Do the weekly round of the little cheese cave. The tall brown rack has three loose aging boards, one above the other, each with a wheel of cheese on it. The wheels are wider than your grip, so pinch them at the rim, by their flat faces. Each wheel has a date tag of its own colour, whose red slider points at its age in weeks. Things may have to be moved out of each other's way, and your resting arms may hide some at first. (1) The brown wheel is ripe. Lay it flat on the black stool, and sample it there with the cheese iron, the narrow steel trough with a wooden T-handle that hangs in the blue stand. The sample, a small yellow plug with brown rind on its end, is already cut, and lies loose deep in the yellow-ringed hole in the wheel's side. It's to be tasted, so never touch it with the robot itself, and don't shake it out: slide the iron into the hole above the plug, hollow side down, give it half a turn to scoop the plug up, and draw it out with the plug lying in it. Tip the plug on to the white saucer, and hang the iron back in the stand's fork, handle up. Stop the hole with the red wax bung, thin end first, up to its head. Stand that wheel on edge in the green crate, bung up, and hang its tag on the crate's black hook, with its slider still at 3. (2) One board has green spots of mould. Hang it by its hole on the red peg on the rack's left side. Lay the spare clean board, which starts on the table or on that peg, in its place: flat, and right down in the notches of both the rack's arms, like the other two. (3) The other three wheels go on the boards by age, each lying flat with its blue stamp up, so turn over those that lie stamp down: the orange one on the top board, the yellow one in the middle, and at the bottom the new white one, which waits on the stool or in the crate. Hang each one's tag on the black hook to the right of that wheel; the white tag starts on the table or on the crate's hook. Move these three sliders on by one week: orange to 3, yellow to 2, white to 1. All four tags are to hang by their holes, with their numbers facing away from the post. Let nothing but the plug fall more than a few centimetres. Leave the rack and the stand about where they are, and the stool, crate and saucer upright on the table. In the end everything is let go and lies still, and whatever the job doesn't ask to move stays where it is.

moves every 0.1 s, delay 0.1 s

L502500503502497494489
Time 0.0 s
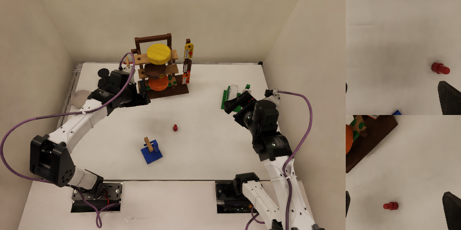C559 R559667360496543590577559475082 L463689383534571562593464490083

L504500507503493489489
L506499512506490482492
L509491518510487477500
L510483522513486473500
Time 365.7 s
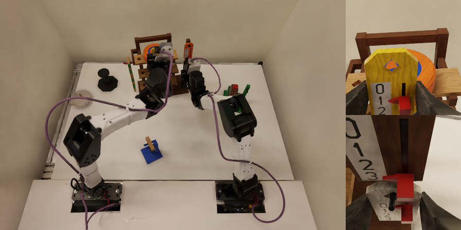C559 R517708436482526595598502518040 L482641407485485598599505515040

R500497501
R500497500
R500497500
R500497500
R500497501
R500498500
R500497500
R500498500
R500498500
R500498500
R500498500
R500498500
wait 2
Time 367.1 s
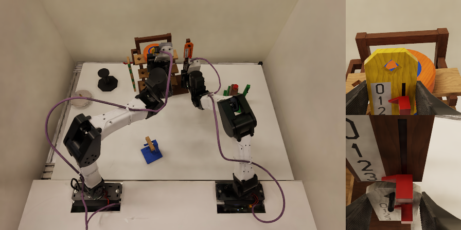C559 R518708436482526595598502518040 L482641407485485598599505515040

hold
hold
hold
R500500499500500500518
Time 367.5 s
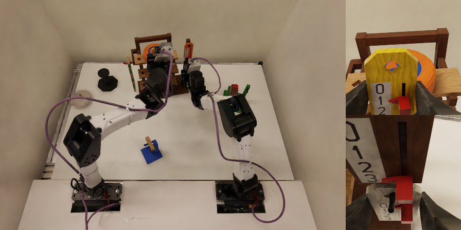C559 R518708437482525595598502518040 L482641407485485598599505515040

R500500499500500500518
R500500499499500500515
hold
hold
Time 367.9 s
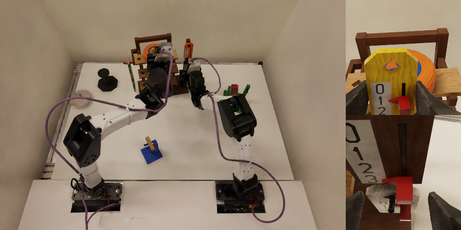C559 R517708437482525595598502518056 L482641407485485598599505515040

hold
hold
hold
hold
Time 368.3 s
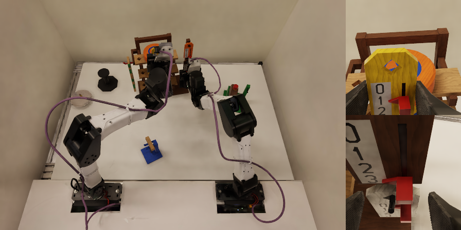C559 R517708437482525595598502518056 L482641407485485598599505515040

hold
hold
hold
R500498500
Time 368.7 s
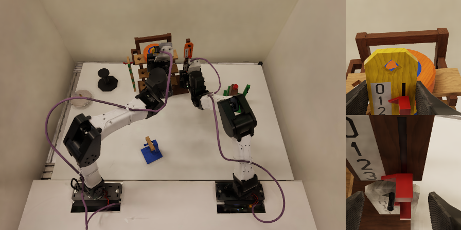C559 R518709436482526595598502518056 L482641407485485598599505515040

R499497501
R500497501
R499497501
R499496501
R499497501
R500497501
R499496501
R500497501
R499497501
R499497501
R499497501
R499497501
R500497501
R500498501
hold
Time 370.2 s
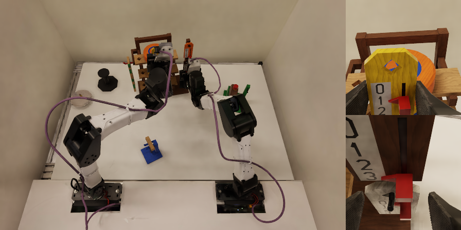C559 R518708436482526595598502518056 L482641407485485598599505515040

hold
R501499494
R503499488499499499500
R504501482
R506506476497499498500
R507510479496499498500
R509510484497500498500
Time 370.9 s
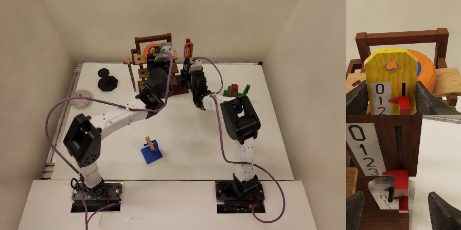C559 R519704433482525595598502518056 L482641407485485598599505515040

R509508491498501499476
R508507494498501499476
R505511498498501499483
R504516500
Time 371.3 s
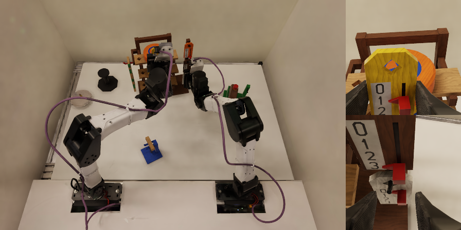C559 R520702432482524595598502518033 L482641407485485598599505515040

R504517501497501499500
R502520502497500498500
R502522504497500498500
R501525505497500498500
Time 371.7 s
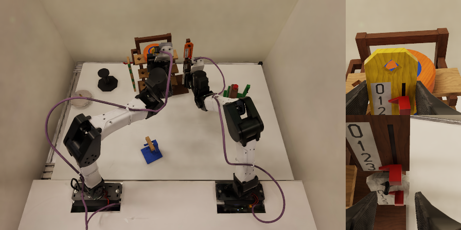C559 R520702432482524595598502518033 L482641407485485598599505515040

R500525504496500498500
R500527503496500498500
R500527501496500498500
R500526501496500498500
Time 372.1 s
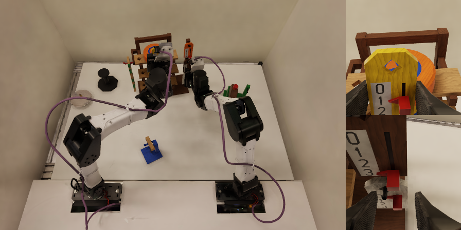C559 R521701433482524596598502517033 L482641407485485598599505515040

R500526501496500498500
R500526501496500498500
R500523500496500498500
R500514500
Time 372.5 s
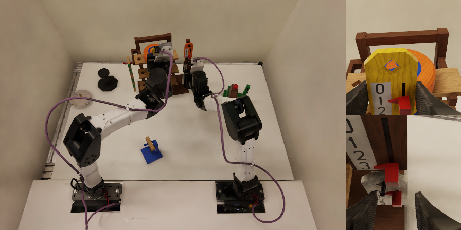C559 R520706433483526595598502517033 L482641407485485598599505515040

R500503500
R500498500
R500497500
R500497500
R500498500
R500497500
R500498500
R500498500
R500498500
R500498500
R500498500
R500498500
R500498500
R500498500
R500498500
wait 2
R500498500501500500468
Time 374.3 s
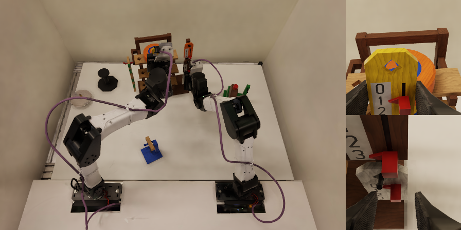C559 R520708433483528594598501517033 L482641407485485598599505515040

R500498500501500500468
R500498500501500500480
R500499500500500500493
R500500500500500500494
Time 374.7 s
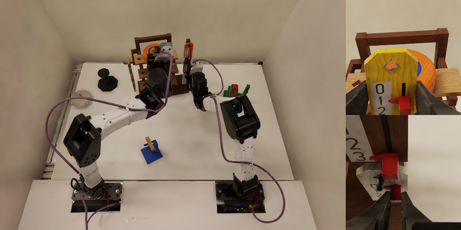C559 R520708433483527595598502517008 L482641407485485598599505515040

R500500500500500500493
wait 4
R500502500
R500504500
R500505500499500500494
R500507499
R501510499
R500511499498500499493
R500513499497500499493
R501515499497500499493
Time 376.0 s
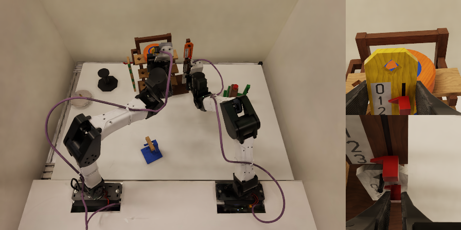C559 R520707433483527595598502517008 L482641407485485598599505515040

R501515499497500499493
R501515499497500499493
R500515499497500499493
R501515499497500499493
R500515499497500499493
R500513499497500499493
R501510499
R501507499
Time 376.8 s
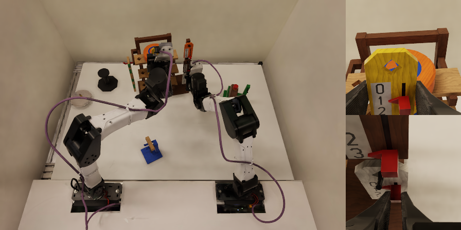C559 R520710433483528594598501517008 L482641407485485598599505515040

R501505499
R500503499
R501503499
R501503499
R501503499
R500503499
R501503499
R501502499
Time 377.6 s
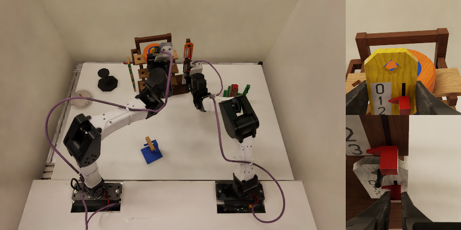C559 R520711433483529594598501517008 L482641407485485598599505515040

R500502500
hold
hold
hold
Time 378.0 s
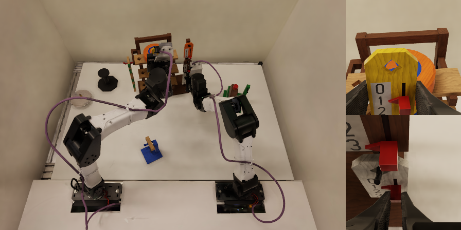C559 R520712433483530594598501518008 L482641407485485598599505515040

R500498501
R500498501
R500498501
R500497501
R500497501
R500497501501500500523
R500497501501500500523
R500498501501500500521
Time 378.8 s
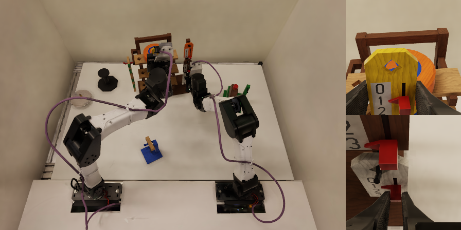C559 R521712433483530594598501517019 L482641407485485598599505515040

R499497501
R498496501
R498496501
R498496501
R499496497
R500496495
R501495494
R502496494
R502496494
R502496494
R502496495
R502496495
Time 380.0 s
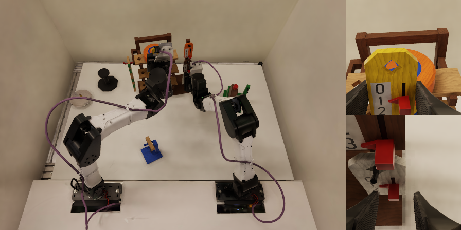C559 R521712433483531594598501517030 L482641407485485598599505515040

R502494496
R501491498
R501488500
R500488501
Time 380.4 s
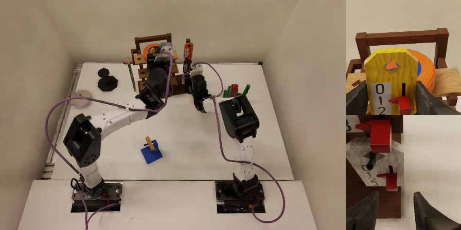C559 R521713431483532593599501517030 L482641407485485598599505515040

R500494501
hold
R501504500
R501505500
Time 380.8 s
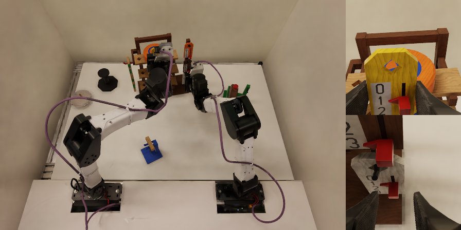C559 R521710432483529594599501517030 L482641407485485598599505515040

R501505500
R501505499
R500504499
R500504499
R500504499
R500504499
R501504500
R500504500
R500504500
R500504499
R500504499
R500504500
R502502492
R504500485498499499500
R505491478499499499530
R503472477502498501530
R499442480507498502521
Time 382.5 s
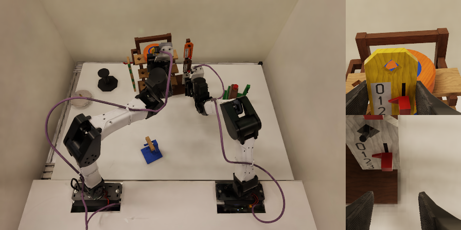C559 R524715427484535593599500517049 L482641407485485598599505515040

R494424482510497503500
R492419483511497503500
R491423481510496502500
R493444488506497500500
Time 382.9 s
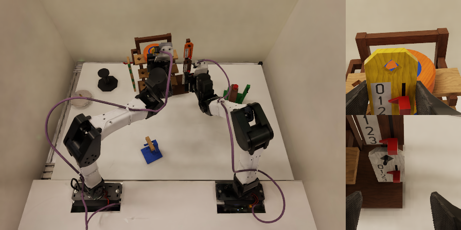C559 R523694422482524595598502519060 L482641407485485598599505515040

R493461497504498499500
R492478505
R492485509
R491489511
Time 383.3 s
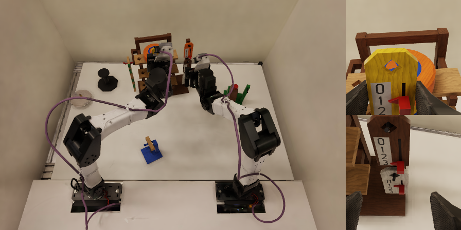C559 R522684421481520596598501520060 L482641407485485598599505515040

R491494512
R492498512
R492497512501500500500
R493495509
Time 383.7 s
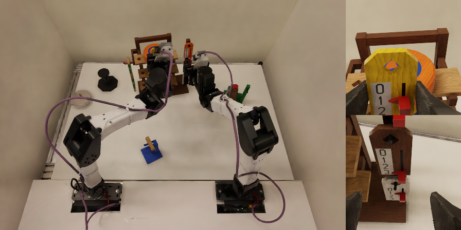C559 R521684423481520596598500520060 L482641407485485598599505515040

R494492508
R495491505
R495490505
R495490505
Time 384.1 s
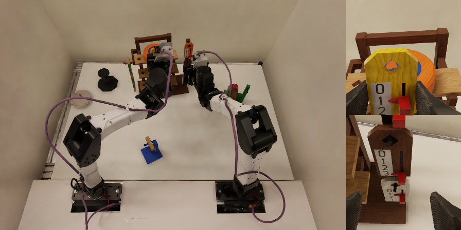C559 R521684424481521596598500519060 L482641407485485598599505515040

R495490505
R495492504
R496497502
R497501500
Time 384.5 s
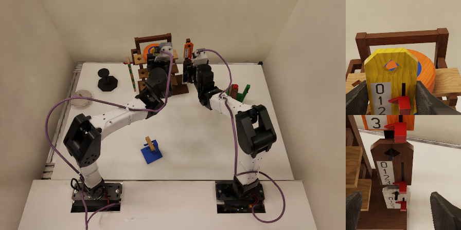C559 R521681426481518596598501519060 L482641407485485598599505515040

R498502499
hold
hold
hold
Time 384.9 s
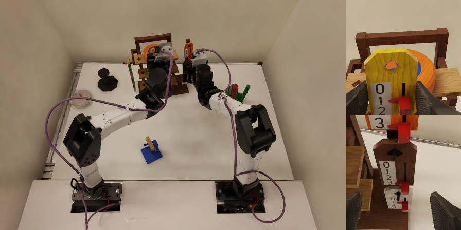C559 R520682426481519596598501520060 L482641407485485598599505515040

hold
R498501508
R495502515
R495502516
R497505515
R499505513500501500500
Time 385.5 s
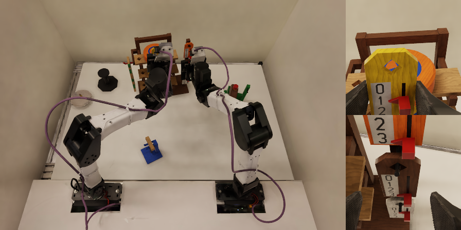C559 R518682429481518596598500520060 L482641407485485598599505515040

R499502513
R500501512
R502501511
R502500511
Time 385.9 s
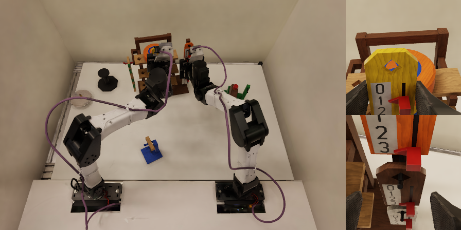C559 R517683433481518596598500520060 L482641407485485598599505515040

R503500512
R503501511501501501500
R504502508
R504502505
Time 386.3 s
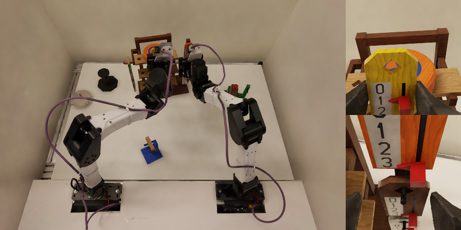C559 R516683435481518596598500520060 L482641407485485598599505515040

R504499504
R504497503
R503497503
R503497503
